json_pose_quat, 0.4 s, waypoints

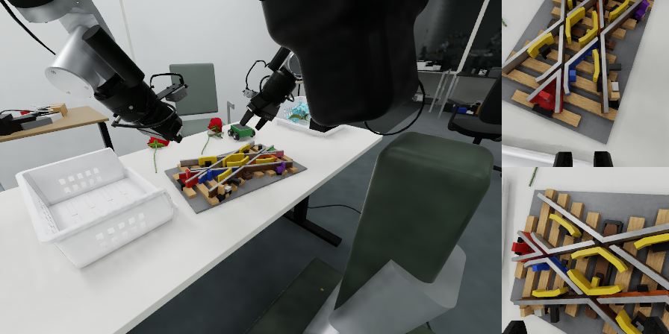R 270 -54 182, 41 42 -81, 11 -90 -42, 87. L 242 257 230, 14 -60 -79, -97 -22 0, 17. Camera -295 509 447, 62 -62 -48, -70 -71 0
{"right": {"position": [0.270, -0.054, 0.182], "rotation": [0.222, -0.950, -0.006, -0.217], "gripper": 0.087}, "left": {"position": [0.242, 0.257, 0.230], "rotation": [0.202, 0.739, -0.590, 0.256], "gripper": 0.017}}

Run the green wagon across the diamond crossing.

{"right": {"position": [0.275, -0.059, 0.186], "rotation": [0.213, -0.951, -0.003, -0.222], "gripper": 0.088}, "left": {"position": [0.242, 0.264, 0.235], "rotation": [0.201, 0.740, -0.589, 0.256], "gripper": 0.016}}
